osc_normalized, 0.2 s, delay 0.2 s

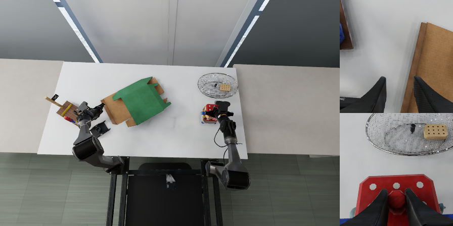R 355 -307 192, 70 1 -72, -1 -100 -2, 20. L 334 468 88, 43 10 -90, 71 -65 26, 33. Camera 0 0 1108, 32 -2 -95, 3 -100 3

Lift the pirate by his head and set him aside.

[-0.064, -0.133, -0.004, -0.004, 0.000, -0.110, 1.00, 0.017, -0.029, -0.007, -0.063, 0.055, -0.119, 0.36]
